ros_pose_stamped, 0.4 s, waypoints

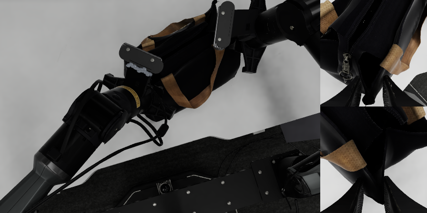R 304 -215 231, 24 17 -96, 91 -39 16, 19. L 252 -21 230, 27 -42 -87, -71 -70 11, 23. Camera 105 4 868, 17 -5 -98, -27 -96 0
right_pose: {position: {x: 0.3039, y: -0.2149, z: 0.2310}, orientation: {x: -0.821, y: -0.552, z: -0.147, w: 0.002}}
right_gripper: {position: 0.0194}
left_pose: {position: {x: 0.2523, y: -0.0210, z: 0.2298}, orientation: {x: 0.897, y: -0.360, z: 0.212, w: 0.148}}
left_gripper: {position: 0.0225}

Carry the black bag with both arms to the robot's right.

right_pose: {position: {x: 0.2880, y: -0.2743, z: 0.2236}, orientation: {x: -0.821, y: -0.551, z: -0.146, w: 0.009}}
right_gripper: {position: 0.0000}
left_pose: {position: {x: 0.2372, y: -0.0809, z: 0.2213}, orientation: {x: 0.898, y: -0.360, z: 0.208, w: 0.144}}
left_gripper: {position: 0.0000}
